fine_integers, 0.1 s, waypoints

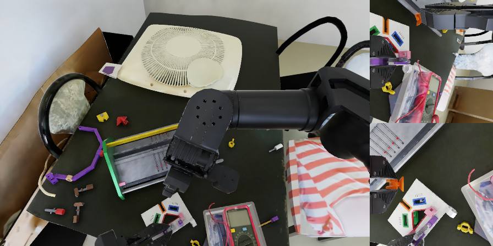R 352 96 130, 11 23 -97, -88 47 0, 18. L 236 121 89, 35 -79 -50, -91 -41 0, 11. Camera 142 78 750, 57 -8 -82, -13 -99 0
35230,9605,13024,-15052,24991,2007,1764,23597,12069,8916,19543,-12619,11310,1119

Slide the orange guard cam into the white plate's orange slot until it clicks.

34997,11945,11797,-11076,26827,1453,0,23566,12015,8931,19553,-12585,11270,0
